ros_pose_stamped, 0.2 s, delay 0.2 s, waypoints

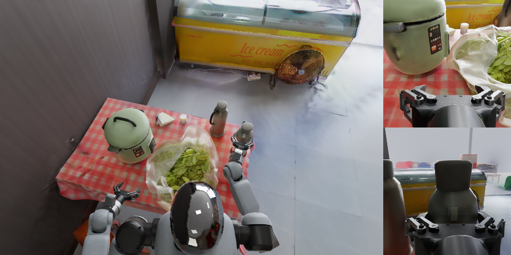R 604 -318 221, 90 -39 -17, -40 -92 1, 94. L 303 345 171, 78 -22 -59, -27 -96 0, 102. Camera -130 13 1384, 56 0 -83, 0 -100 0
right_pose: {position: {x: 0.6038, y: -0.3180, z: 0.2213}, orientation: {x: 0.750, y: -0.154, z: 0.629, w: 0.134}}
right_gripper: {position: 0.0943}
left_pose: {position: {x: 0.3030, y: 0.3448, z: 0.1708}, orientation: {x: 0.882, y: -0.121, z: 0.451, w: 0.062}}
left_gripper: {position: 0.1018}

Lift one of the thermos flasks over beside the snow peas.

right_pose: {position: {x: 0.5984, y: -0.3049, z: 0.2745}, orientation: {x: 0.749, y: -0.157, z: 0.630, w: 0.133}}
right_gripper: {position: 0.0534}
left_pose: {position: {x: 0.3031, y: 0.3440, z: 0.1712}, orientation: {x: 0.882, y: -0.122, z: 0.452, w: 0.062}}
